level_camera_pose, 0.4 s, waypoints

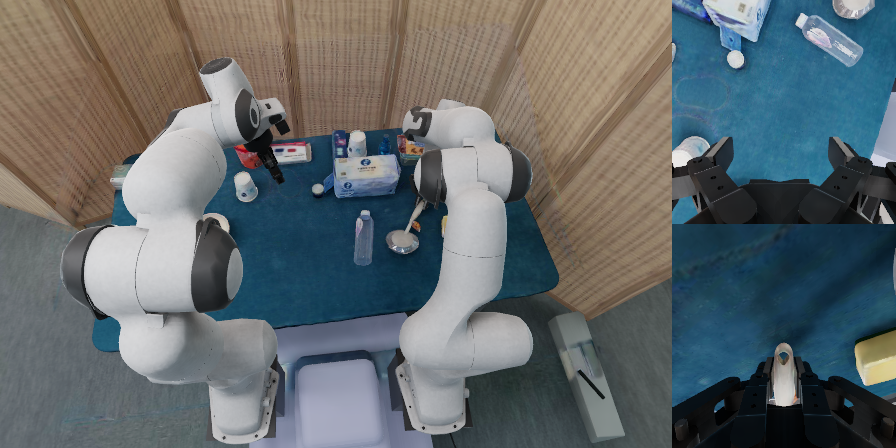R 287 1118 721, -19 80 -57, 87 -13 -48, 18. L -160 859 657, 24 97 -5, 41 -15 -90, 85. Camera 1154, 0 87 50, 100 0 0
R572780430481580443587487452018 L460715414524597495541485410085

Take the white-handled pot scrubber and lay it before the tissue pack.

R572777432481579442587487452048 L460715414523597495542485411085
